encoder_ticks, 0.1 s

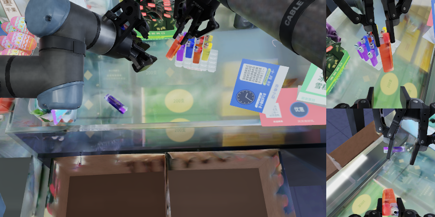R joints -70 -118 -84 -77 122 244, 585 -81 170, -30 46 -83, 74 66 10, 23. L joints -93 -102 -122 -22 58 58, 543 5 159, 33 -54 -77, -91 -41 -10, 40. Camera 75 -6 751, 46 -3 -89, -4 -100 1
1254,711,1091,1175,3442,4821,23,995,893,664,1795,2712,2707,40

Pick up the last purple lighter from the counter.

1316,761,1002,1295,3180,4642,0,984,949,724,1537,2880,3082,40
